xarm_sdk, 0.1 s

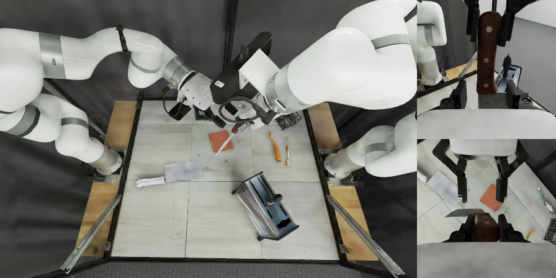R -2 -31 453, 30 23 -92, 77 -63 10, 29. L 28 8 395, -59 -76 -28, -79 61 4, 53. Camera -276 66 880, 43 0 -90, 1 -100 0
right.set_servo_cartesian([-2.4, -30.9, 452.7, 174.0, -21.8, 53.2])
right.set_gripper_position(278)
left.set_servo_cartesian([28.2, 8.4, 395.0, 171.7, -73.8, -119.5])
left.set_gripper_position(505)

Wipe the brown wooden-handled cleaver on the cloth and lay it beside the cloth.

right.set_servo_cartesian([-2.4, -30.9, 452.6, 174.1, -21.8, 53.2])
right.set_gripper_position(2)
left.set_servo_cartesian([11.4, -11.5, 386.7, 170.9, -73.3, -118.6])
left.set_gripper_position(512)
